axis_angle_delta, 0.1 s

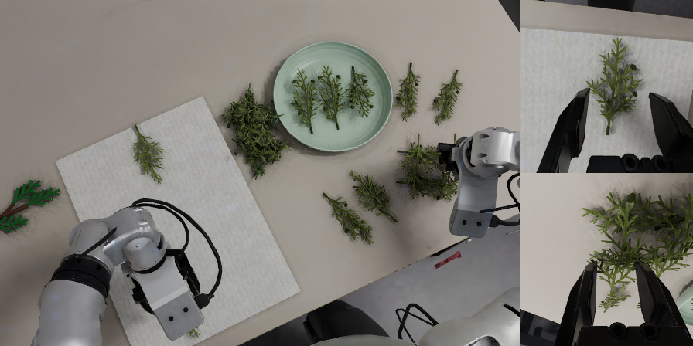R 243 -329 41, 18 -9 -98, 47 88 1, 32. L 201 137 52, -43 -4 -90, -9 100 0, 51. Camera 89 54 926, 27 -11 -96, -36 -93 0

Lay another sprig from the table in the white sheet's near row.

right position: 0.0 0.6 2.2; rotation: 0.33 0.05 0.94 1.2; gripper: 0.0
left position: 0.1 0.0 1.2; rotation: -0.22 0.09 0.97 5.4; gripper: 5.2
